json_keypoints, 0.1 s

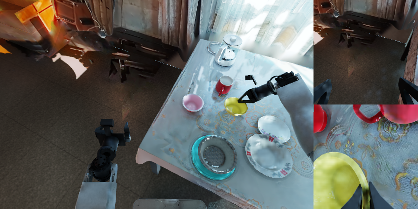R 621 -364 75, 6 60 -80, 52 -70 -49, 8. L 446 253 144, 93 1 -37, 1 -100 0, 89. Base. Head 0 57. Camera 154 58 763, 54 3 -84, 1 -100 -2
{"right": {"points": [613.6, -435.8, 170.2, 614.0, -353.8, 81.5, 628.6, -373.7, 67.7]}, "left": {"points": [334.6, 252.0, 188.7, 446.6, 198.8, 144.2, 445.7, 307.7, 144.7]}, "base": [0.0, 0.0, 0.000], "head": [0.000, 0.998]}

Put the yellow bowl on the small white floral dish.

{"right": {"points": [613.1, -441.1, 192.1, 616.1, -362.6, 100.9, 626.4, -376.8, 91.2]}, "left": {"points": [334.7, 251.8, 188.7, 446.7, 198.4, 144.0, 445.6, 308.1, 144.6]}, "head": [0.000, 0.999]}
